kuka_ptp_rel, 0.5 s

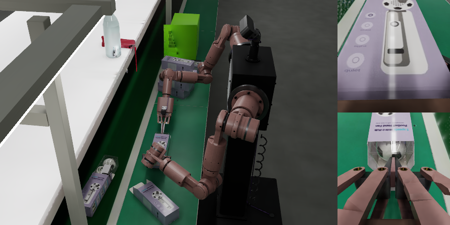R joints -71 86 85 -88 55 85 -65, 368 -56 49, 1 69 -72, 100 -2 0, 0. L joints -97 -91 106 -100 -55 73 60, 364 117 21, 0 -80 -59, -100 0 0, 78. Camera 114 1551 1291, 11 -82 -56, -99 -14 0

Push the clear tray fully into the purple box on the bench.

R: PTP_REL {A1 0.17, A2 0.65, A3 -0.25, A4 1.42, A5 0.04, A6 -0.75, A7 -1.10}
L: PTP_REL {A1 -0.13, A2 -0.07, A3 0.26, A4 -0.21, A5 0.38, A6 0.11, A7 -0.57}
L: GRIP(73.0)
